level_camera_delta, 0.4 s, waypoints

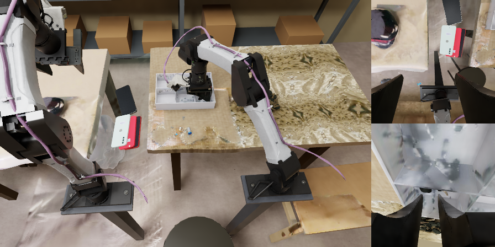R 97 748 625, 2 99 -15, -8 16 98, 24. L -340 473 498, -5 88 47, 100 1 8, 87. Camera 777, 1 83 55, 100 -1 0

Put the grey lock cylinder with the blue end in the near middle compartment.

R495431497508523504499 L500500500500500500501
